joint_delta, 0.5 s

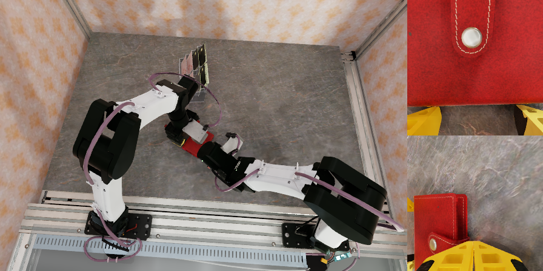R joints 61 108 51 2 25 89, 264 26 20, 62 26 -74, -39 -71 -58, 0. L joints -21 116 78 -53 12 94, 316 121 16, -10 -17 -98, -87 49 1, 61. Camera 8 51 780, 37 1 -93, 6 -100 1

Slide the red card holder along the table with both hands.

R497505508496498498500 L481498499504501479501
